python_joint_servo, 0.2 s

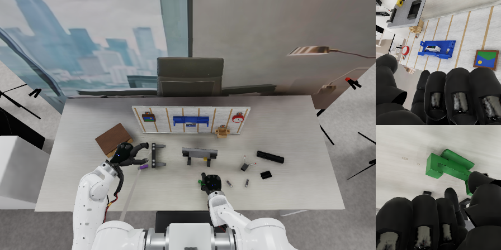R joints -113 -55 46 -116 -75 38 8, 286 -77 40, 15 47 -87, -95 31 0, 24, tips -18 -130 193, -9 -162 192, -19 -118 105, -9 -115 98, 5 -116 88. L joints 120 -57 -111 -123 26 -29 -22, 368 192 279, 3 -86 -52, 99 -5 14, 41, tips -27 129 203, -19 174 196, -13 122 113, 1 121 103, 13 122 90. Camera 22 -5 1233, 45 1 -89, -2 -100 -2
right.servo_j([-1.974, -0.962, 0.806, -2.027, -1.317, 0.662, 0.135])
right.gripper.move(0.024)
right.move_thumb(-0.018, -0.130, 0.193)
right.move_index(-0.009, -0.162, 0.192)
right.move_middle(-0.019, -0.118, 0.105)
right.move_ring(-0.009, -0.115, 0.098)
right.move_little(0.005, -0.116, 0.088)
left.servo_j([2.088, -0.988, -1.942, -2.149, 0.459, -0.504, -0.391])
left.gripper.move(0.041)
left.move_thumb(-0.027, 0.129, 0.203)
left.move_index(-0.019, 0.174, 0.196)
left.move_middle(-0.013, 0.122, 0.113)
left.move_ring(0.001, 0.121, 0.103)
left.move_little(0.013, 0.122, 0.090)

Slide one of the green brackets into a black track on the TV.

right.servo_j([-1.971, -0.974, 0.808, -1.998, -1.308, 0.653, 0.113])
right.move_thumb(-0.019, -0.129, 0.193)
left.gripper.move(0.043)
